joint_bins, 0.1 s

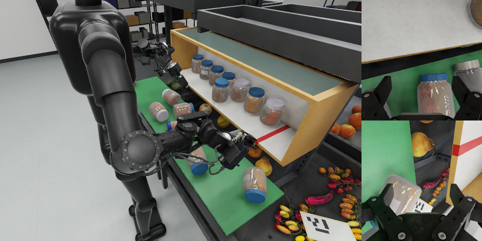R joints -1 -36 70 92 -41 -18 -30, 403 -392 211, 70 -8 -71, 71 1 70, 86. L joints -29 22 -51 -90 -97 44 -39, 409 145 226, 43 -35 -83, -16 -94 32, 86. Camera -9 -719 769, 31 71 -63, 91 -41 -1

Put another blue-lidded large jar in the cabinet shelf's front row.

133 121 127 120 152 119 122 254 114 124 141 141 111 128 121 255
